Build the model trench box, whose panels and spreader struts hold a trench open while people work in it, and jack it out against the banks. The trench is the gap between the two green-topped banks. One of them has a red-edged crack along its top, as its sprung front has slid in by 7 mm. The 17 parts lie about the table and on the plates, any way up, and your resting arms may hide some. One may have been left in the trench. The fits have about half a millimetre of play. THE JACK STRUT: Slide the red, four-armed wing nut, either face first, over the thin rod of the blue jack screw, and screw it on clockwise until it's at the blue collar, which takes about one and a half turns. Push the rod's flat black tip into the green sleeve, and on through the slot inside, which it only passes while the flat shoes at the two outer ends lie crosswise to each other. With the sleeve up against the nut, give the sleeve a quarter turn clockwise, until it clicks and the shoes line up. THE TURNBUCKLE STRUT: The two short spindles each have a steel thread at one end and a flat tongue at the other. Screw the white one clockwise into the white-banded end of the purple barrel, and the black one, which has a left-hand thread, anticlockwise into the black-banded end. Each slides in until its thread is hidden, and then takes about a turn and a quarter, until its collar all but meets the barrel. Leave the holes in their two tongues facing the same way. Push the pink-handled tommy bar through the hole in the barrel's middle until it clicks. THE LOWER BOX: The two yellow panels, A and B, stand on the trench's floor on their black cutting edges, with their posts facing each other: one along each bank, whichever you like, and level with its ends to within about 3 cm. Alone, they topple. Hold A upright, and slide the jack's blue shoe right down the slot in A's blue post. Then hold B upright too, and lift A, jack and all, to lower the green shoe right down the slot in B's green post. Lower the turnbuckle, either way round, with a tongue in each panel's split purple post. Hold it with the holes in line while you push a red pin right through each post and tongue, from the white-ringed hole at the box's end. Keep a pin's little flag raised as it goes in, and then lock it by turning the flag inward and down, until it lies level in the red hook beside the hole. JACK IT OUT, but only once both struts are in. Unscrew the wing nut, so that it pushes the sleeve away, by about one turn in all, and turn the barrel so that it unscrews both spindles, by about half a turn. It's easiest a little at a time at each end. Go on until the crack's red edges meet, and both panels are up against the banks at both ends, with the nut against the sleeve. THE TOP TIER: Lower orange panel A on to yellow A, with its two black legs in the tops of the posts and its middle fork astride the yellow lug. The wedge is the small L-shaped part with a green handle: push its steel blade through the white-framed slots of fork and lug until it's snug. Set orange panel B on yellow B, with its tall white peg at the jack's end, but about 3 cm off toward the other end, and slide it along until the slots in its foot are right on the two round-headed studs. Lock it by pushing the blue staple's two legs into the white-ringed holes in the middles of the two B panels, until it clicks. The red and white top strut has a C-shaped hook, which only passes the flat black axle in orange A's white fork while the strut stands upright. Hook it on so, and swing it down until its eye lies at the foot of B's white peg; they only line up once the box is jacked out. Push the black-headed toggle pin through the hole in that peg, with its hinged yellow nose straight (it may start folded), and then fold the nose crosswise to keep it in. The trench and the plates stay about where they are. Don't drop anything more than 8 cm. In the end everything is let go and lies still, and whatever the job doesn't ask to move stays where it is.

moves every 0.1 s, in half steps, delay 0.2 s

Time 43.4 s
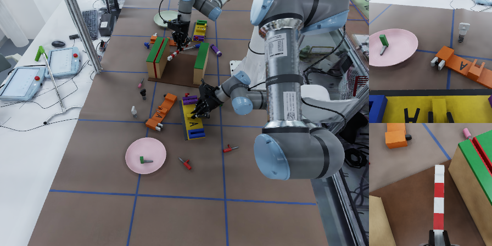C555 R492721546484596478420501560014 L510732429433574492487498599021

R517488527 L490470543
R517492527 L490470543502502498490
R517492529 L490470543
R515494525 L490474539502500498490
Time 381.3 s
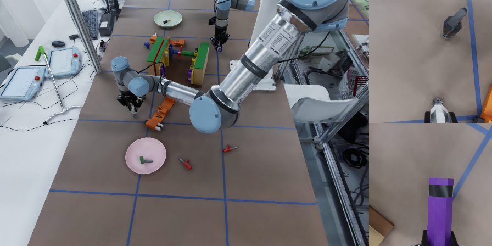C555 R558747582500600500590500543031 L431742446499600502599501487029

L500506500
L500504500
hold
L498502500500500500470
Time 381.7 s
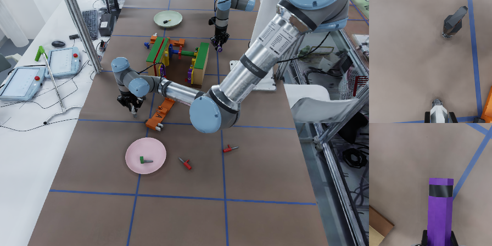C555 R558747582500600500590500543031 L431743446499600502599501487029

L498500500500500500470
L498500500500500500470
hold
L498498502500500500475
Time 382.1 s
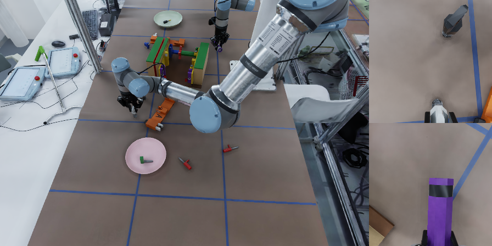C555 R558747582500600500590500543031 L431744446499600501599501487027

L498498502500500500475
L500498500500500500475
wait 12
L498500500500500500514
L498500502500500500505
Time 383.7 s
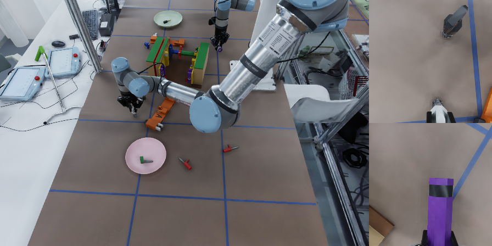C555 R558747582500600500590500543031 L431744446499600501599501487025

L498500502500500500505
L500500502500500500505
L500500502500500500505
L500500502500500500495
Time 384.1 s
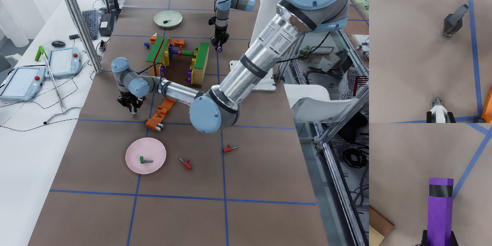C555 R558747582500600500590500543031 L431744446499600501599501487030

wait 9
L500486500
L500470500
L500440500
L500414498
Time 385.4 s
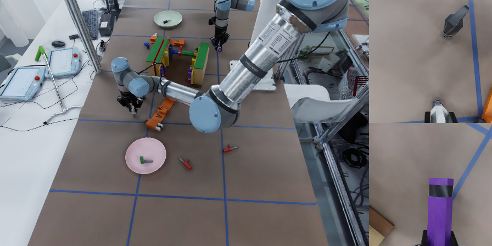C555 R558747582500600500590500543031 L431743446499600501599501487029

L500406496
L500404496
L500428496
L500450496
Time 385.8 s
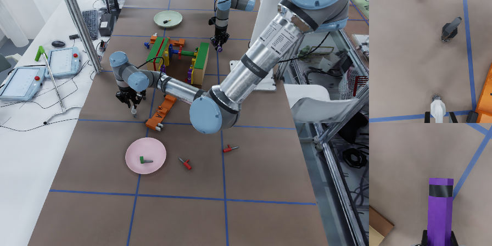C555 R558747582500600500590500543031 L431736446499600501599501487029

L500472496
L500484496
L500492496
L500496496
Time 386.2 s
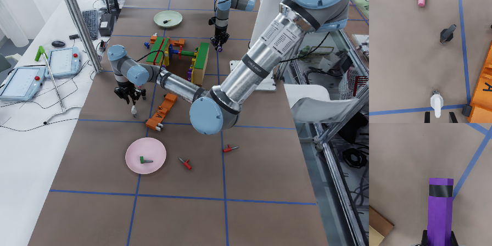C555 R558747582500600500590500543031 L431728446499600501599501487029

L500496496
hold
hold
hold
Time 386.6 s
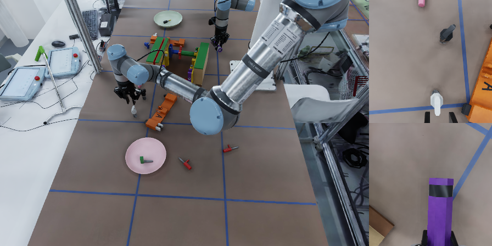C555 R558747582500600500590500543031 L431727446499600501599501487029

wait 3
L500514502
L500526502
L500536502
L500544502
L500544504
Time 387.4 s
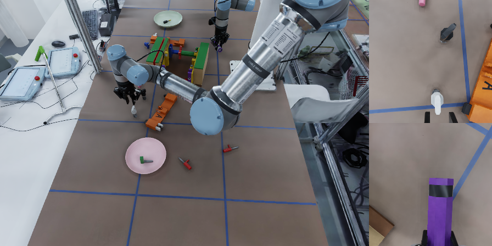C555 R558747582500600500590500543031 L431728445499600501599501487029

L500538504
L500534504
L500530506
L502530506
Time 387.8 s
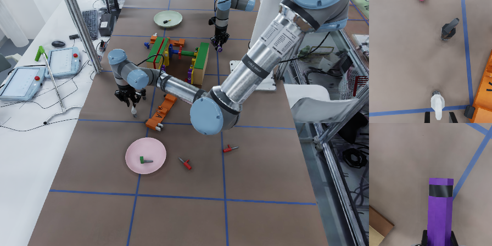C555 R558747582500600500590500543031 L431733445499600501599501487029

L502528506
L502526506
L500524504
L500522504
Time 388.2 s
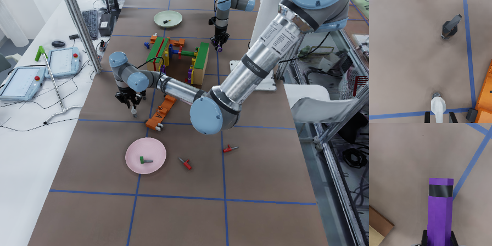C555 R558747582500600500590500543031 L431736445499600501599501487029

L500520504
L500516506
L502516506
L502514506
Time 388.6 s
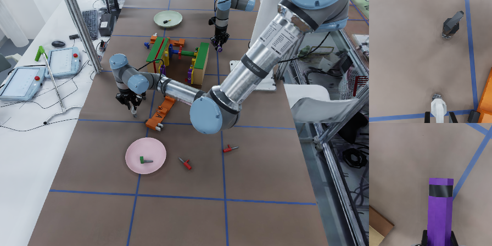C555 R558747582500600500590500543031 L431738445499600501599501487029

L502514506
L500514506
L500512506500502500500
L500512506
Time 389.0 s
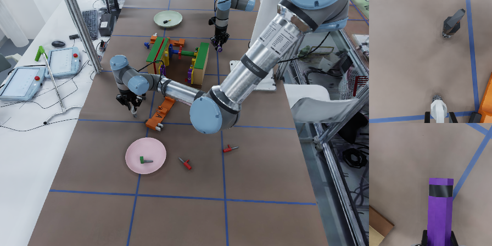C555 R558747582500600500590500543031 L431740445499600501599501487029

L500510506
L500510506
L502508506
L502510504
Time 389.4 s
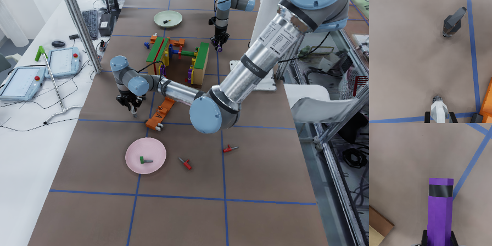C555 R558747582500600500590500543031 L431741445499600501599501487029

L502510504
L502510504
L502510504
L502510504
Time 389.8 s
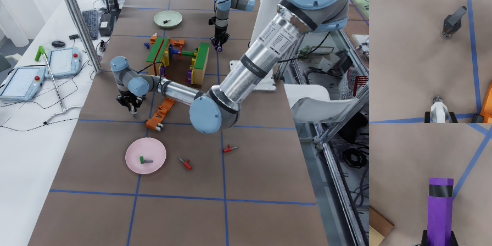C555 R558747582500600500590500543031 L431742445499600501599501487029

L500510506
L500510506
L500508506
L500506506
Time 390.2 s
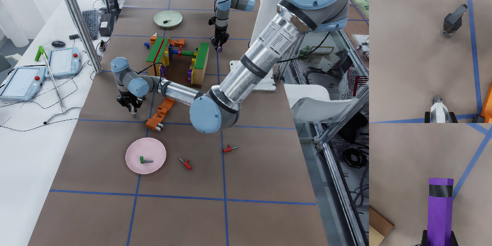C555 R558747582500600500590500543031 L431743445499600501599501487029

L502504506500502500470
L502502506500502500470
L502502504500502500470
hold
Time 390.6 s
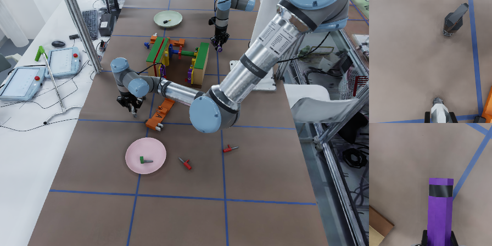C555 R558747582500600500590500543031 L431743445499600501599501487029

L500500502500500500475
L500500502500500500475
L500500500500500500475
hold
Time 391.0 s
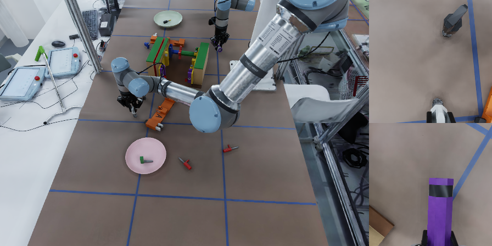C555 R558747582500600500590500543031 L431743446499600501599501486025

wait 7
L500500498500500500514
L500500498500500500505
L500500498500500500505
L500500498500500500505
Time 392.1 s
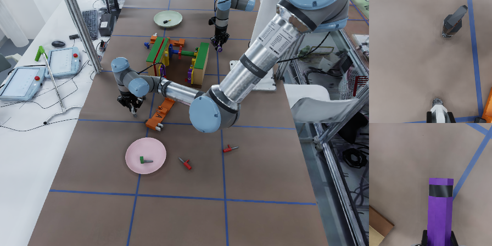C555 R558747582500600500590500543031 L431743446499600501599501486025

L500500498500500500505
L500500500500500500495
hold
hold
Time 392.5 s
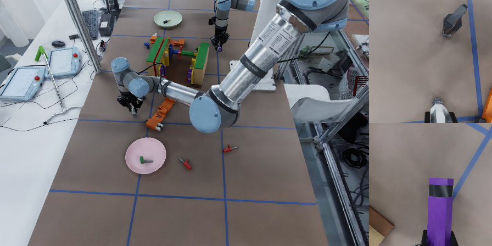C555 R558747582500600500590500543031 L431744446499600501599501486029

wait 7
L500484500
L500470500
L500440500
L500414498
L500406498
L500404498
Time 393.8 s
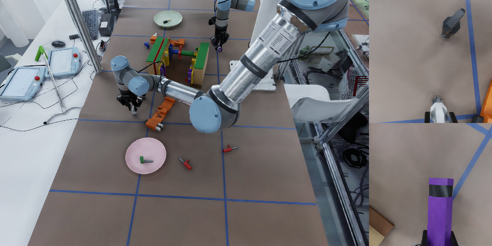C555 R558747582500600500590500543031 L431740446499600501599501486029

L500428498
L502452498
L502474498
L502486498
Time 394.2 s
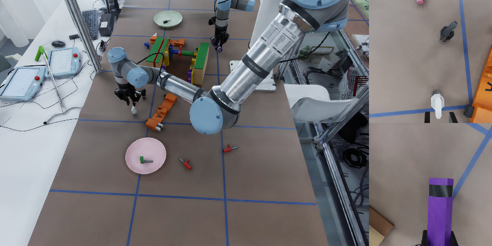C555 R558747582500600500590500543031 L431730446499600501599501486029

L500494498
L500496498
hold
hold
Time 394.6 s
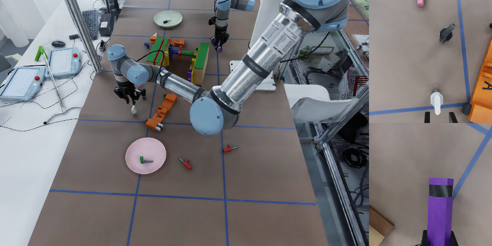C555 R558747582500600500590500543031 L431728446499600501599501486029

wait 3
L500512502
L500524502
L500534502
L500542502
L502542504
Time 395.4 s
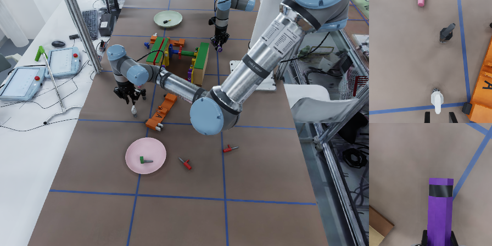C555 R558747582500600500590500543031 L431728445499600501599501486029

L502536504
L502534504
L502530506
L502530506
